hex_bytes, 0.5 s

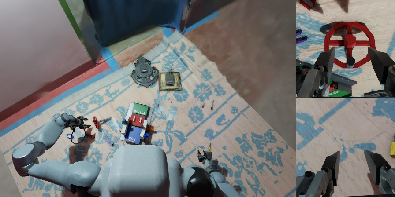R 390 1479 126, -6 76 64, 99 11 -3, 39. L -458 1444 332, 35 92 17, -44 0 90, 49. Camera 1555, 0 94 35, 100 0 0

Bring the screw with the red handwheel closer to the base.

731A2E7F461E8C48CE9DD805803803800800800831
